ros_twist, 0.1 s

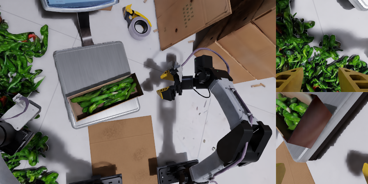R 406 -115 167, 8 79 -60, 72 -46 -51, 93. L 278 398 269, 0 1 -100, -62 -78 0, 44. Camera 314 177 851, 9 -26 -96, -9 -96 25

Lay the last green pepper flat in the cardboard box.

right_twist: {linear: {x: 0.010, y: -0.072, z: -0.060}, angular: {x: 0.14, y: 0.21, z: -0.26}}
right_gripper: {position: 0.094}
left_twist: {linear: {x: 0.000, y: 0.000, z: 0.000}, angular: {x: 0.00, y: 0.00, z: 0.00}}
left_gripper: {position: 0.044}
